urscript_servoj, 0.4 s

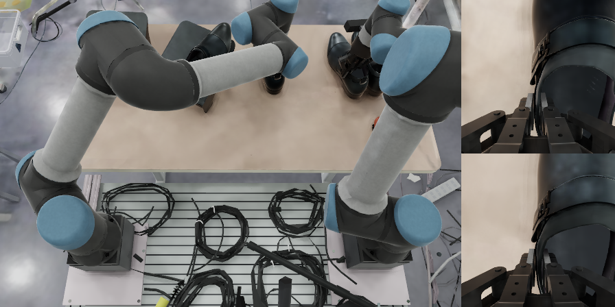R joints -194 -71 113 -127 -81 -28, 537 -365 73, -4 17 -99, 24 -96 -17, 7. L joints -233 -45 68 -107 -87 -64, 555 -90 71, -3 11 -99, 18 -98 -12, 6. Camera -208 29 1064, 41 -1 -91, -1 -100 0
servoj([-3.3786, -1.2409, 1.9711, -2.2239, -1.4200, -0.4863]) # right
rq_move(235) # right
servoj([-4.0719, -0.7818, 1.1884, -1.8690, -1.5234, -1.1203]) # left
rq_move(238) # left

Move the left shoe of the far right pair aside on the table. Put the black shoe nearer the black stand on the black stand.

servoj([-3.3728, -1.2480, 1.9671, -2.2138, -1.4196, -0.4805]) # right
rq_move(254) # right
servoj([-4.0664, -0.8132, 1.1791, -1.8272, -1.5191, -1.1138]) # left
rq_move(254) # left
